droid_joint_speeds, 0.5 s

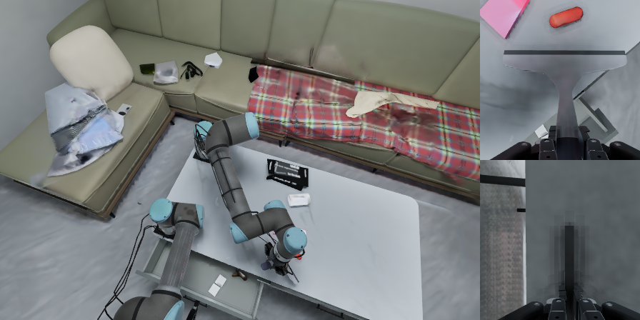R joints 14 -18 72 -56 -77 -89, 276 -573 57, 0 100 -3, 1 3 100, 11. L joints 40 -51 57 -102 -102 82, 560 -301 388, -10 -21 -97, 74 -67 7, 28. Camera 463 -425 1453, -16 46 -87, 94 33 0

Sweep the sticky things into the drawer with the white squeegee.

[0.00, 0.00, 0.00, 0.00, 0.00, 0.00, 1.00, 0.18, 0.15, -0.32, 0.41, -0.02, 0.70, 1.00]
